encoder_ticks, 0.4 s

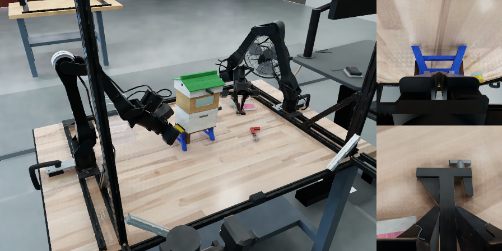R joints -61 114 54 -56 -31 -132, 142 -288 11, -57 28 -77, 44 90 0, 11. L joints 0 86 23 24 -5 -4, 12 116 64, 8 -77 -64, 99 10 0, 0. Camera -937 524 731, 76 -38 -52, -44 -90 0
1350,3341,2660,1415,1701,548,11,2045,3031,2306,2320,1993,2000,0

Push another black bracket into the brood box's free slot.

1354,3305,2669,1378,1699,562,0,2045,3031,2306,2320,1993,2000,0
